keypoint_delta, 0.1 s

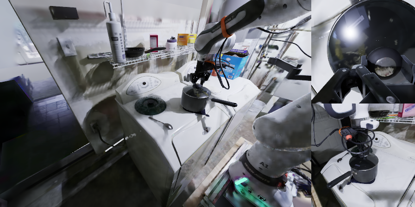R 288 334 674, 0 100 0, -96 0 -30, 54. Camera 499, 1 58 81, 100 -1 0

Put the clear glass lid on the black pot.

R500499498462500489539499513
